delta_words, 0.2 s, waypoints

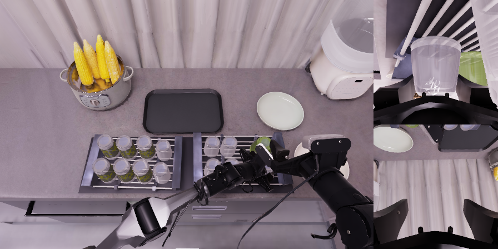R 246 507 247, -16 47 87, -99 -9 -13, 85. L 272 791 299, 71 60 37, -46 0 89, 62. Camera 859, -1 86 51, 100 1 0

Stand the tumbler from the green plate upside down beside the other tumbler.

R right 6 up 8 away 13 tipaway 3 cw 1 tipright 3 open 1 L right 5 up 8 near 2 tipaway 2 tipright 2 close 13
